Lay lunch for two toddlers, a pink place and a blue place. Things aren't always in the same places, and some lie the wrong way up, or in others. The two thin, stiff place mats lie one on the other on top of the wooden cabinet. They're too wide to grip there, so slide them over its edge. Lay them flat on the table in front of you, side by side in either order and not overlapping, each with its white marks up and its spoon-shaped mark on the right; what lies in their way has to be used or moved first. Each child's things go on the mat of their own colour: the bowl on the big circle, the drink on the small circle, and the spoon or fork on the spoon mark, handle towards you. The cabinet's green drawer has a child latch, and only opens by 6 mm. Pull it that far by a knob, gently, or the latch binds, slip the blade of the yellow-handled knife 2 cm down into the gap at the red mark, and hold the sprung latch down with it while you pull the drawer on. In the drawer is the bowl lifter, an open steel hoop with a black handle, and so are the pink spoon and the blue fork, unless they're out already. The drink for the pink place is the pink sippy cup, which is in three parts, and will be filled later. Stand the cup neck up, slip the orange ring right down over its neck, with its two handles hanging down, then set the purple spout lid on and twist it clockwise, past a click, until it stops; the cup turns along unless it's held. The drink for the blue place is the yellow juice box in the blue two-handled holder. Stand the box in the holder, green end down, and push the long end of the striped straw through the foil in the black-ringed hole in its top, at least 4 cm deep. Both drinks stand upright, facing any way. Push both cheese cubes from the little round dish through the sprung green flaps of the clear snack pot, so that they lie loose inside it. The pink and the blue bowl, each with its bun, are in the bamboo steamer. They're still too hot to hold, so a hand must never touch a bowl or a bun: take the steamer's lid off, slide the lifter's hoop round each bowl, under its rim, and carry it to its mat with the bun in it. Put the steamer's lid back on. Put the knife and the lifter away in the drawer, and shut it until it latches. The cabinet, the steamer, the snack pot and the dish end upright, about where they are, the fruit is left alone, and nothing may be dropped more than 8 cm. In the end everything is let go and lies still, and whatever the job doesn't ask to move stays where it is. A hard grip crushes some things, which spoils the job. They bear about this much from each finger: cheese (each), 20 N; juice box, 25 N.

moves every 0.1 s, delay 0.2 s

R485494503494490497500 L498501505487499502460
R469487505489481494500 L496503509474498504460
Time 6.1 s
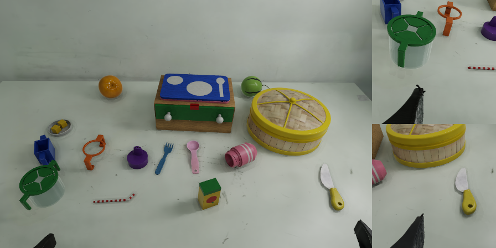C542 R584597295507537593599511488100 L436601291509544590599484498100

R461481507486475492500 L490500522468497505460
R459480508486474492500 L486498532466496506469
R466485506488479493500 L480501548467498506482
R474489504490484494500 L476504560468499504494
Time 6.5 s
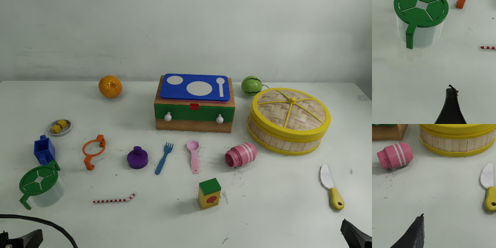C542 R575593296490547588600506508100 L434603295504569573599489505046

R485494502494491496500 L473505569474503503500
R494497502497497497500 L472506573479506501500
R500499501 L472508573485509500500
R501499501 L472506573490510499500
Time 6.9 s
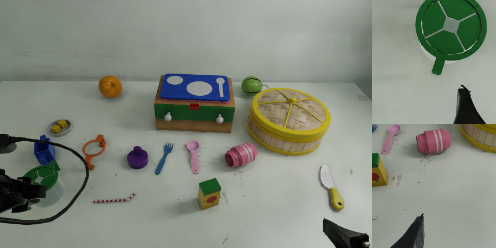C542 R567590297477556579596503526100 L424604318500592540600497507035

R501498501 L472506573495512499500
R501498502 L472506573498514499500
R500498502 L473505574501516500500
L473505574503517500500
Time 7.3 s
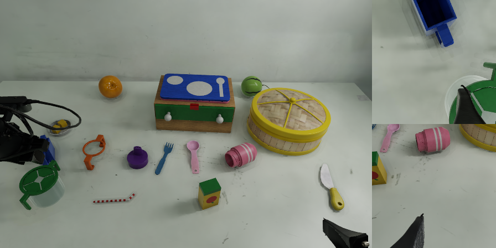C542 R567590297478557579597502525100 L414607343505595532600497495035

L476504568505516500500
L478504561506515500500
L483502547505513500500
L488501536505510501500
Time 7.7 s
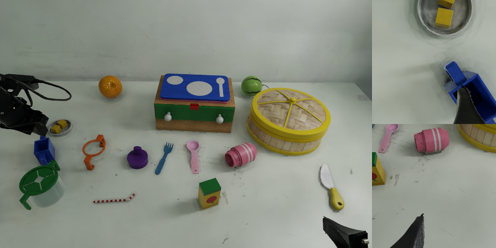C542 R567590297479557579597502525100 L405610367510593534597498477035

L494499519503506500500
L498498509502503499500
L500497503
L500497502
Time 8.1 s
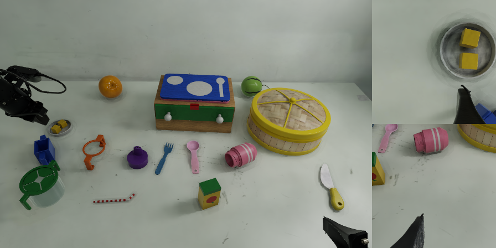C542 R567590297479557579597502525100 L401612376512592537595500469035

L500497502
L500497501
L500497501
hold
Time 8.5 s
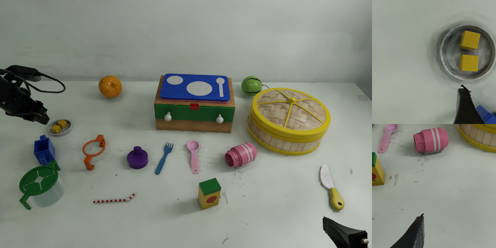C542 R567590297479557579597501525100 L401612376513592537595499468035

hold
hold
hold
hold
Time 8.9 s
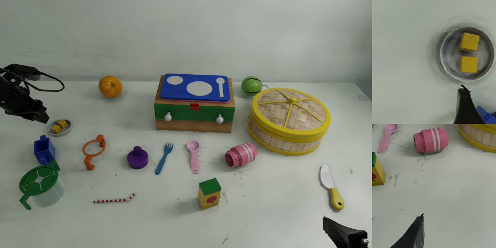C542 R567590297479557579597501525100 L401611376513592537595499468035

hold
hold
hold
L502517508500502500500
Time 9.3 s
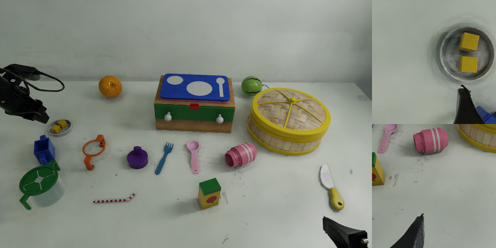C542 R567590297479557579597501525100 L401611376513592537595499468035

L504533515500505500500
L506540518500504501500
L507538518500503501500
L507528517
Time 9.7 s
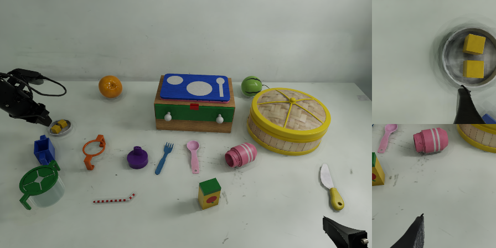C542 R567590297479557579597501525100 L401620379515592536594498466035

L508521515
L506511511
L505505507
L505505503
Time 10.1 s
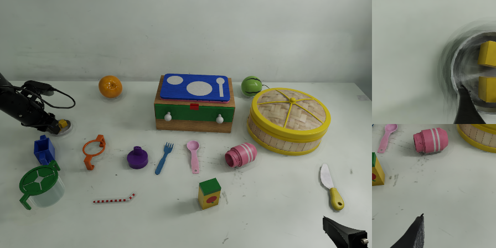C542 R567590297479557579597501525100 L402627383515592536594499465035

L505505502
L505505502
L505505502
L505505501
L504505500
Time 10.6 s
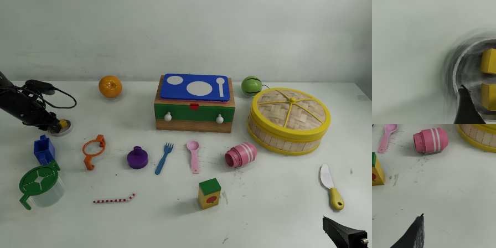C542 R567590297479557579597501525100 L402627383514592537594500465035

L503504499499500499495
L500500499500500500495
L498497499501500500492
L498498499501500500492
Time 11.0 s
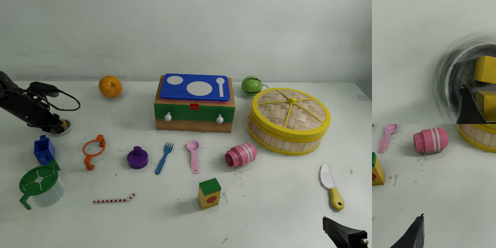C542 R567590297479557579597501525100 L404629384515592536593499464030

L499498499500500500492
L500498499500500500492
L500498499500500500494
L500498499
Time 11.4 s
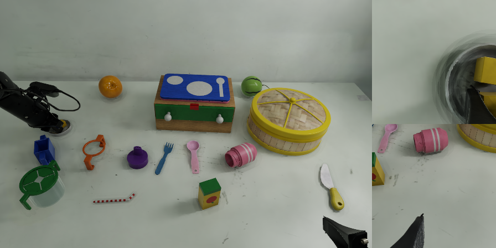C542 R567590297479557579597501525100 L404629384515592537593499464019

hold
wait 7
L500481498
L501462496
L505448481496499501500
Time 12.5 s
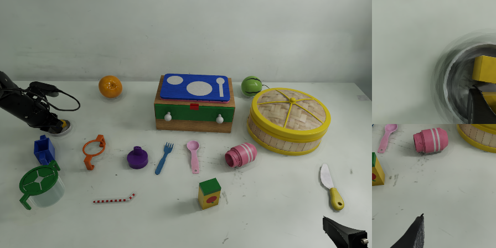C542 R567590297479557579597501525100 L404628383515592536593499464018

L507441469494497503500
L510447455491495504500
L514458446488495504500
L515476446487495504500
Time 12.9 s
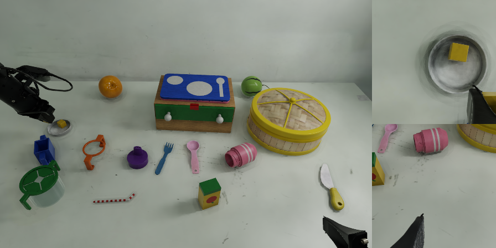C542 R567590297479557579597501525100 L406608375513594533594499466018

L514488449487495504500
L512498452488495504500
L511503453489495504500
L513510446487495505500
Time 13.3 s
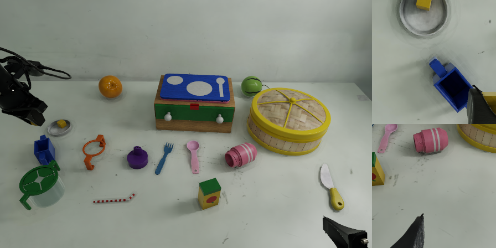C542 R567590297479557579597501525100 L411600357509598520596498471018

L516515438486495505500
L515518441487495505500
L512520448488495505500
L506520469493496504500
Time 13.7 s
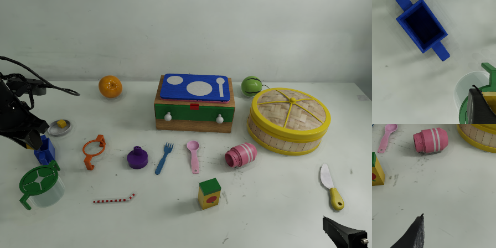C542 R567590297479557579597501525100 L418603337504600505597497476018

L502521485497498503500
L499514496
L498507501
L498503502
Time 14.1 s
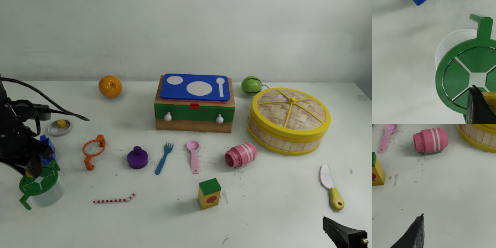C542 R567590297479557579597501525100 L420609328502600498598497479018

L498502502
L498502502
L498502502
L498502502
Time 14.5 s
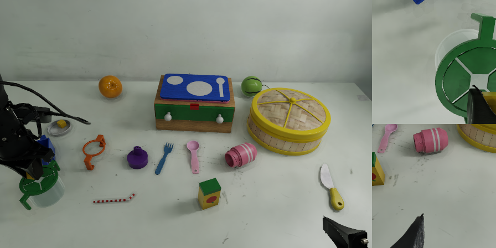C542 R567590297479557579597501525100 L420609329502600498598498479018

hold
hold
hold
hold
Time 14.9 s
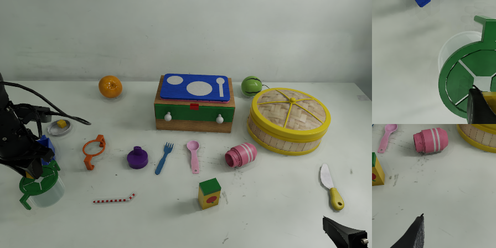C542 R567590297479557579597501525100 L419609329501600499598499479018

L501509500
L501518500
L501524500
L500525501
L500523501
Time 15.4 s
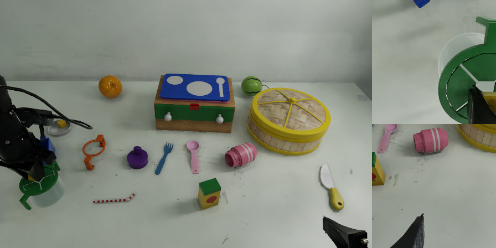C542 R567590297479557579597501525100 L420614329501600499598499479018

L500523501
L500516501
L500508500
L500503500
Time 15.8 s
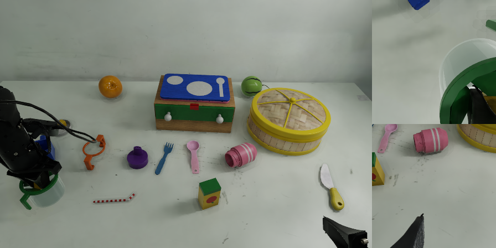C542 R567590297479557579597501525100 L420621329500600499598499479018

hold
hold
L500501500500500500508
L500501500500500500508
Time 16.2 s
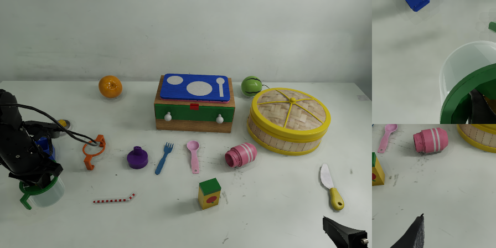C542 R567590297479557579597501525100 L420621329500600499598499479018

L500501500500500500505
hold
hold
hold
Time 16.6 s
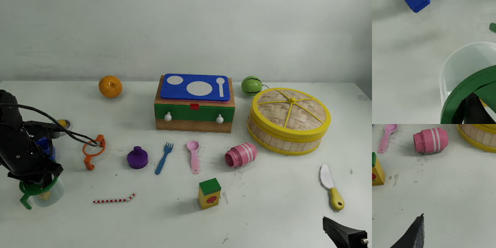C542 R567590297479557579597501525100 L420621329500600499598500479025

L500492499
L500484499
L500477499
L499471501
L499466502
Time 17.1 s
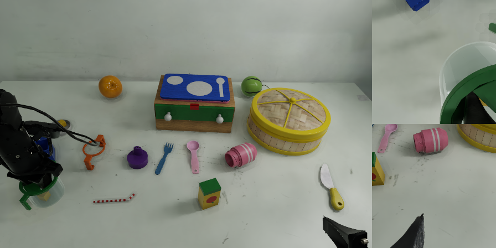C542 R567590297479557579597501525100 L420620329500600499598499479025

L499464502
L493471520507502498509
L486478539512503497509
L479487561519506495500
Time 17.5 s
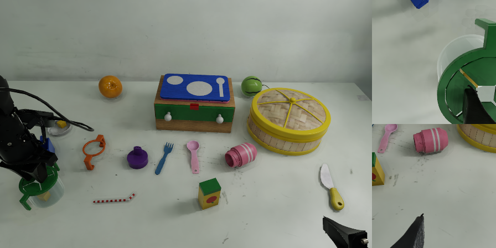C542 R567590297479557579597501525100 L420611330501600499598499479029

L475495575523507493500
L474499582526507493500
L473499584527507493500
L475497579525507493500
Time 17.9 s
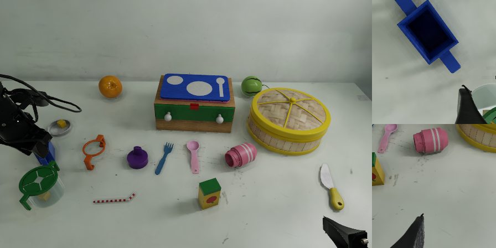C542 R567590297479557579597501525100 L412611351508598519596498472033

L476495573523506494500
L481493557519505495500
L485492544516504496500
L491490526510502498500
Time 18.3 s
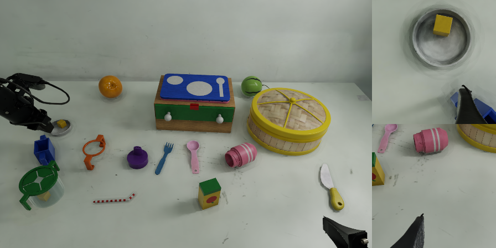C542 R567590297479557579597501525100 L405614374517590541594498465033

L494489515507501499500
L496489508504500500500
L496489506504499500500
L496489505504499500500
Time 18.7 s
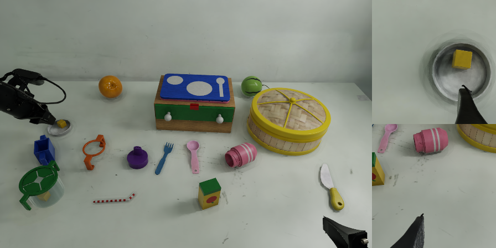C542 R567590297479557579597501525100 L404614379520587545593498462033

L496490505503499500500
L496491504
L497492503
L499496501
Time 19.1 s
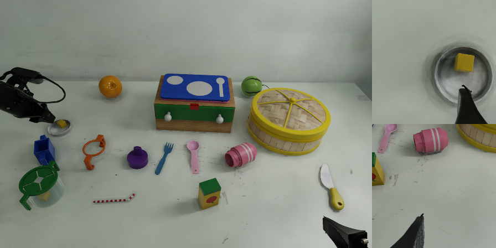C542 R567590297479557579597501525100 L403613380519586547593499463033

L501498500
L501498499
hold
hold
hold
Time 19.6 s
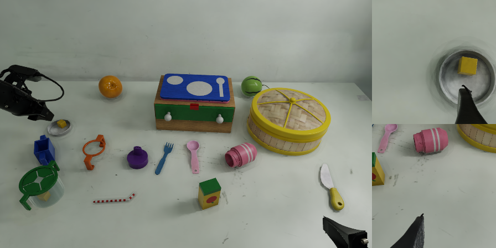C542 R567590297479557579597501525100 L403612381519585548593500463033

hold
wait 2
L503516509500509500500
L504531519500517500500
L506539522500516500500
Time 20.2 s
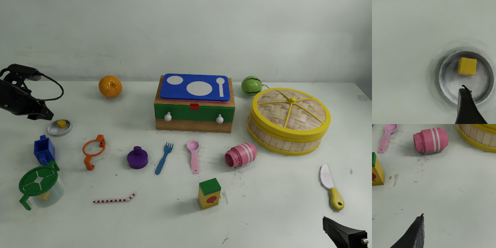C542 R567590297479557579597501525100 L403612382520585548592500462033

L508541518499511500500
L508533514499505500500
L509525513
L508515509
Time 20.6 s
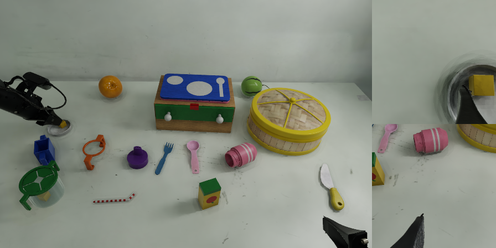C542 R567590297479557579597501525100 L403624387527585545586499449033

L506508506
L504504504
L502503504
L502503504
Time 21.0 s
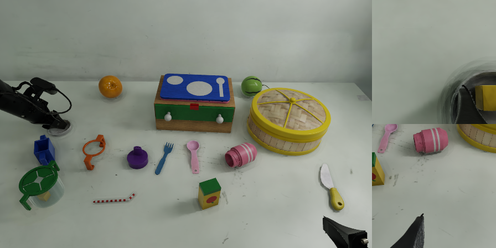C542 R567590297479557579597501525100 L405627389528585544586499448033

L503503503
L503503502
L502502501
L501502500500500500495
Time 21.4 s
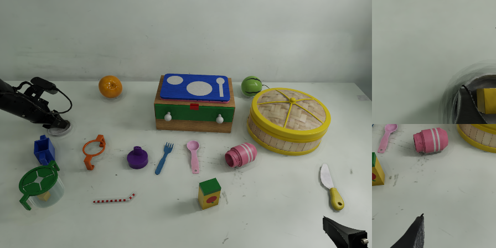C542 R567590297479557579597501525100 L405627390527585545586500448033

L500502500500500500495
L500501500499500500492
L500501499499500500492
L500500499500500500492
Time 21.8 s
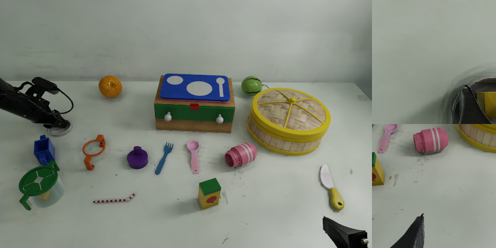C542 R567590297479557579597501525100 L405628390527585545586500448028

L500499499500500500492
L500500499499500500495
hold
hold
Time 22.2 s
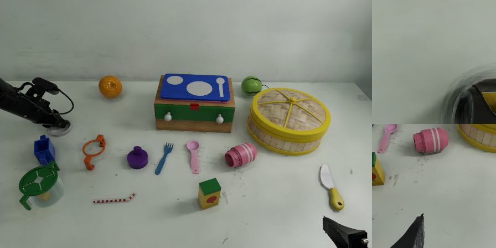C542 R567590297479557579597501525100 L405628390527585545586500448018

hold
hold
hold
hold
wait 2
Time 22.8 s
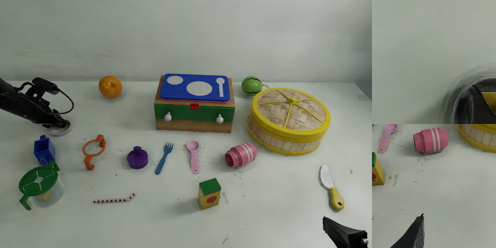C542 R567590297479557579597501525100 L405628390527585544586499449018

hold
hold
L501480497
L502461494
L505446478495497502500
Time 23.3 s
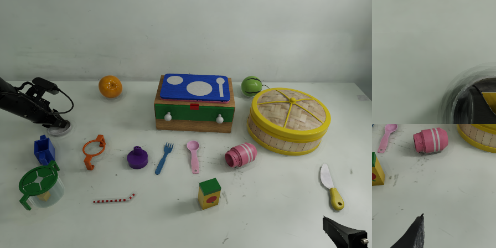C542 R567590297479557579597501525100 L405628390527586544586499449018

L508438463492494504500
L512446447488491505500
L514459437484490505500
L513477438484491505500
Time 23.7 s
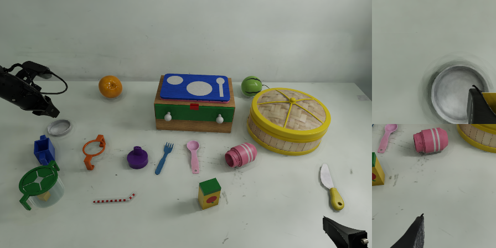C542 R567590297479557579597501525100 L408608380522589539588499453018

L511489442485491505500
L510498445486491505500
L510503446486491505500
L512510437484490506500
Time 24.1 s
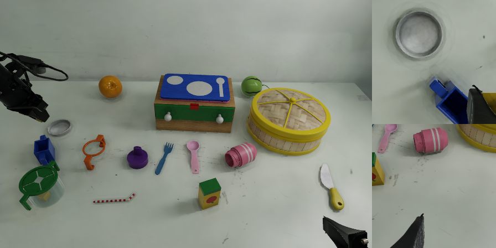C542 R567590297479557579597501525100 L412600361513596525593497462018

L514515429482489506500
L514519431483490506500
L512520438485491506500
L507520458490494504500
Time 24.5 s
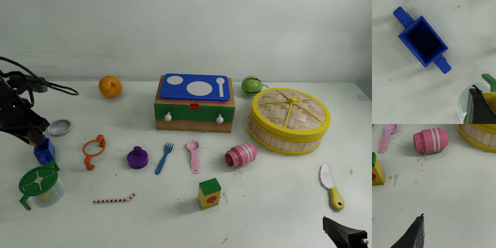C542 R567590297479557579597501525100 L417603341505599509596498473018

L503521475494496503500
L500515488497498502500
L499508496
L499504498
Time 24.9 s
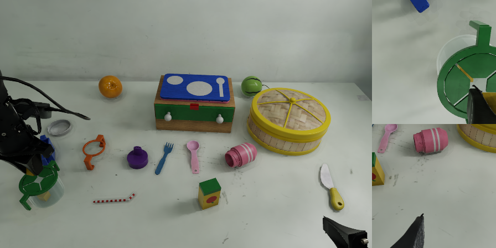C542 R567590297479557579597501525100 L420608330501600499598499479018

L499503498
L500503498
L500503498
L500502498
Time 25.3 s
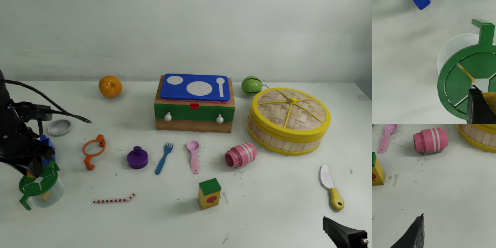C542 R567590297479557579597501525100 L420609330500600499598499479018

hold
hold
hold
hold
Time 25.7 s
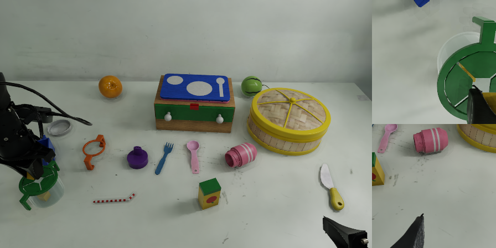C542 R567590297479557579597501525100 L420610329500600499598499479018

L500508500
L500517499500498500500
L500523499
L500527500
L500527501
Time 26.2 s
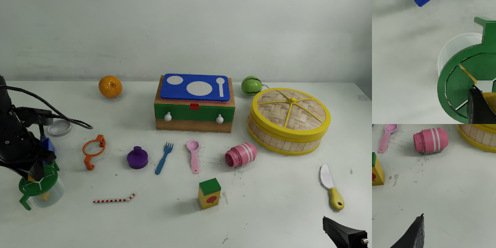C542 R567590297479557579597501525100 L420613329500600500598500480018

L500526500
L500519500
L500512499
L500506499
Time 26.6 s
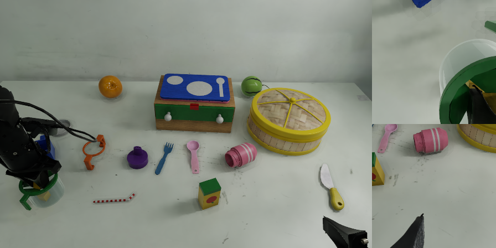C542 R567590297479557579597501525100 L420620329500600500598500481018

L500505499
L500505499
L500504499
L500504499
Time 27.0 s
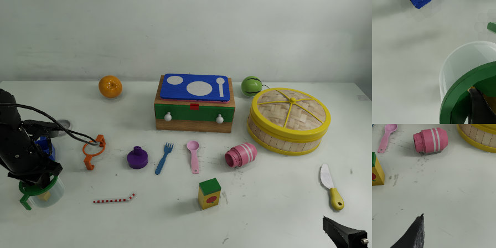C542 R567590297479557579597501525100 L420621329500600500598500481018

L500502499
hold
hold
hold
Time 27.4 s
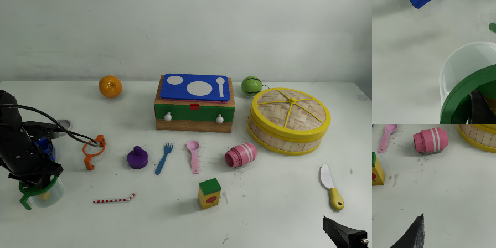C542 R567590297479557579597501525100 L420621329500600499598500481018

R478510506500497513466 L500500500499500499508
R456519512500494525466 L500500500500500499508
R437527517498492530481 L500492500500500500505
R431527517495491530500 L500483501
R451516513498496520500 L500484501
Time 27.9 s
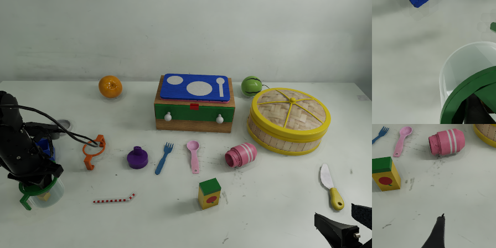C542 R556596301465554576594519530066 L420622329500600499598500481025

R453514514504499509500 L500478502
R472512511506503500500 L500482503
R466520517509504493500 L500477503
R462521520517505486500 L500472503
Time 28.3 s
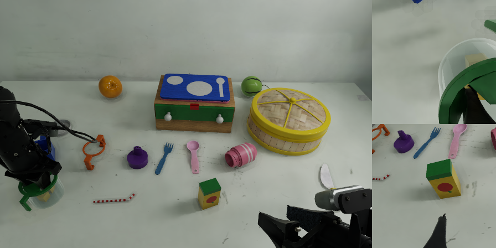C542 R537602304450550571586535537066 L420618328500600498598499481025

R453517521525505483500 L500467502
R464510518526506484500 L508464490511500497500
R478503514523507488500 L517464477521501495500
R491499509514505493500 L527467464531502493500
